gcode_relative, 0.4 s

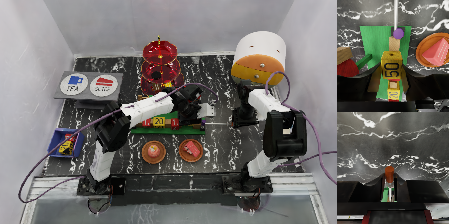R 261 -294 48, -2 -18 -98, -100 4 1, 20. L 275 -72 79, 11 -42 -90, -99 2 -14, 42. Camera -189 3 940, 51 1 -86, -1 -100 -2

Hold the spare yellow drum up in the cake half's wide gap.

T1 G91 G1 X0.0 Y0.0 Z0.0 A0.0 B0.0 C0.0 S8.1
T2 G91 G1 X0.5 Y-0.2 Z-10.9 A0.7 B0.9 C0.0 S31.2
